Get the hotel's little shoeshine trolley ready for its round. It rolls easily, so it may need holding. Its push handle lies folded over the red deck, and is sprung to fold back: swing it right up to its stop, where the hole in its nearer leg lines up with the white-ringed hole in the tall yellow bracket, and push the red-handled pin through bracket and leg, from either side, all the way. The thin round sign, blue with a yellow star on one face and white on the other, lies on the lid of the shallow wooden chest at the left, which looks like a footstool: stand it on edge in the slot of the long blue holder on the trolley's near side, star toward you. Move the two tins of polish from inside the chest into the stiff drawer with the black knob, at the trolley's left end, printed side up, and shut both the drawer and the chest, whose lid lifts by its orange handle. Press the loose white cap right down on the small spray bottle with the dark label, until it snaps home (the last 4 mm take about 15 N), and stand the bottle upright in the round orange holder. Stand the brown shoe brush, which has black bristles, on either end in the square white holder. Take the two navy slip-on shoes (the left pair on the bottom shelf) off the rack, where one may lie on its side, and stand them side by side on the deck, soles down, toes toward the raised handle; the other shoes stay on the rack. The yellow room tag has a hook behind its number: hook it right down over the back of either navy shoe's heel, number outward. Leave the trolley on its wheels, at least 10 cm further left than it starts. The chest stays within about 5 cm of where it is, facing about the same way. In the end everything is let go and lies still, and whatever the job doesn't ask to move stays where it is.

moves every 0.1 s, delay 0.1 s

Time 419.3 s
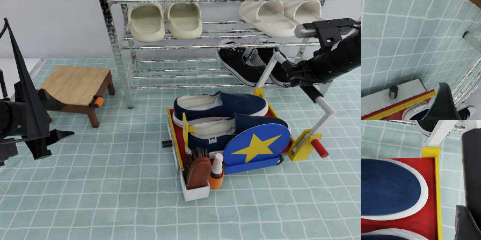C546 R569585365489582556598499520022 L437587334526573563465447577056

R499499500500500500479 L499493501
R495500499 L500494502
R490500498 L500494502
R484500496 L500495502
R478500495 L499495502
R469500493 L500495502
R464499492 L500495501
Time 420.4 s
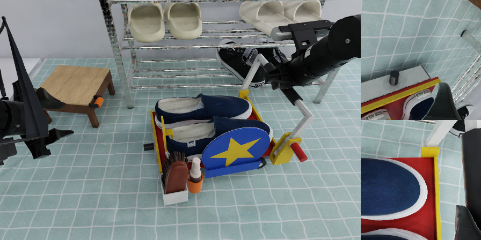C546 R555585362491582556598498520022 L437587334526573563465446577056

R462499492 L500497501
R462499492 L499496502
R461499492 L499496502
R462499492 L500496501
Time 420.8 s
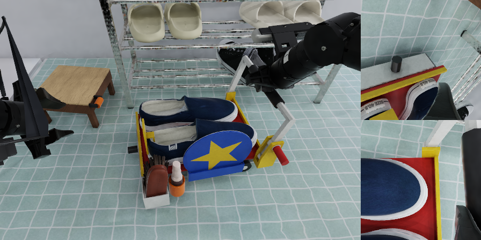C546 R544585360490582556598498520022 L437587334526573563465446577056

R471499494 L500496501
R475499495 L500497502
R477499496 L499497502
R482499497 L499497502
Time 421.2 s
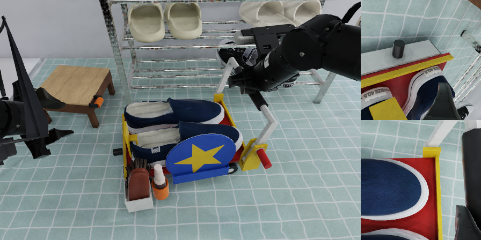C546 R537585358490582556598499520022 L437586334526573563465446577056

R482499496 L499497501
R483499497 L499497501
R486499497 L500497502
R488499498 L500497502
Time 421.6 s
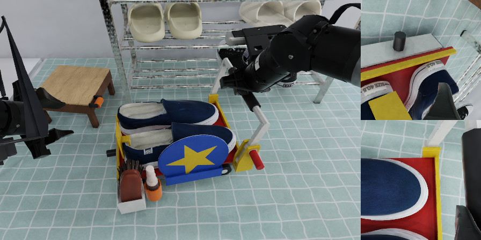C546 R533585358490582556598498520022 L437586334526573563465446577056

R489500498 L500497501
R490499498 L499497501
R491499498 L499497502
R494499499 L500497501
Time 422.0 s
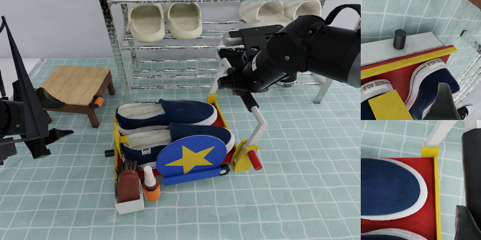C546 R533585357491582556598497520022 L437586334526573563465446577056

R497499500 L500497501
R497499500 L500497501
R499500500 L499497502
R500499500 L499497502
R500499500500500502538 L500497501
R499499500500499502538 L500497501
R499499500500499502530 L500497501
